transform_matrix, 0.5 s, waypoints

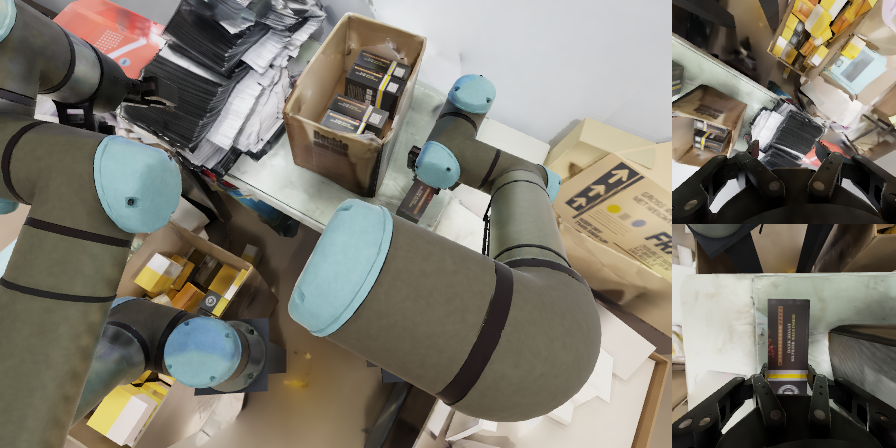R 375 -282 94, 0 0 -100, 58 81 0, 60. L 371 271 410, 48 0 -88, 2 100 1, 87. Camera -45 -8 871, 38 -4 -92, -6 -100 2
right matrix: -0.811 0.585 -0.001 0.375 0.585 0.811 -0.003 -0.282 -0.001 -0.003 -1.000 0.094; gripper: 0.060
left matrix: -0.879 0.016 0.476 0.371 0.020 1.000 0.003 0.271 -0.476 0.012 -0.880 0.410; gripper: 0.087

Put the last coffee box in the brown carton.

right matrix: -0.809 0.587 0.001 0.377 0.587 0.809 -0.004 -0.281 -0.003 -0.002 -1.000 0.274; gripper: 0.059
